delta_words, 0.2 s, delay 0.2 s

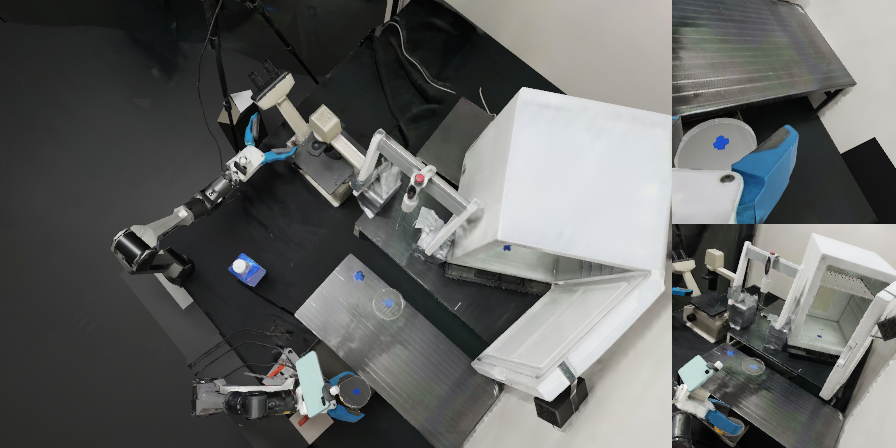R 53 1381 -194, 88 47 -3, 21 -44 -87, 100. Camera 1409, 0 98 21, 100 0 0

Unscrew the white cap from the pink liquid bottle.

R left 1 up 7 tipaway 16 cw 12 tipright 1 open 1
